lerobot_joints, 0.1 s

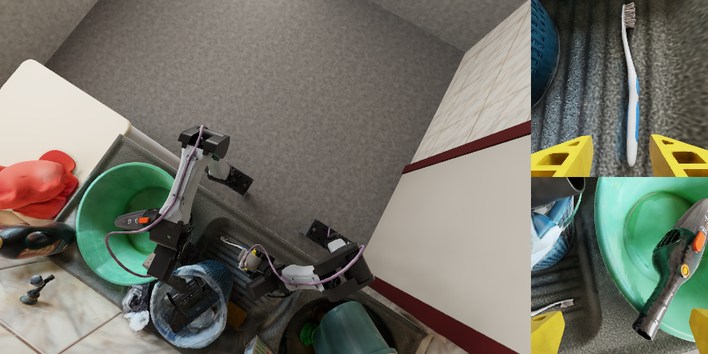R joints 14 80 75 -68 16 16, 292 -224 293, 33 -20 -92, -12 -98 17, 83. L joints -33 97 36 -4 26 47, 228 16 93, 9 -58 -81, -100 -9 -4, 36. Camera 62 -24 1149, -13 -8 -99, -54 84 0
{"right_j1.pos": 13.6, "right_j2.pos": 80.0, "right_j3.pos": 75.0, "right_j4.pos": -68.4, "right_j5.pos": 15.9, "right_j6.pos": 16.3, "right_grip.pos": 88, "left_j1.pos": -33.0, "left_j2.pos": 96.8, "left_j3.pos": 35.9, "left_j4.pos": -3.8, "left_j5.pos": 25.9, "left_j6.pos": 46.8, "left_grip.pos": 38}

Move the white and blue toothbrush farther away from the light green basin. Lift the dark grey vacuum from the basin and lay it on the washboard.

{"right_j1.pos": 9.1, "right_j2.pos": 72.5, "right_j3.pos": 61.3, "right_j4.pos": -59.9, "right_j5.pos": 21.9, "right_j6.pos": 35.9, "right_grip.pos": 77, "left_j1.pos": -33.8, "left_j2.pos": 99.3, "left_j3.pos": 36.9, "left_j4.pos": -5.1, "left_j5.pos": 25.1, "left_j6.pos": 43.9, "left_grip.pos": 38}
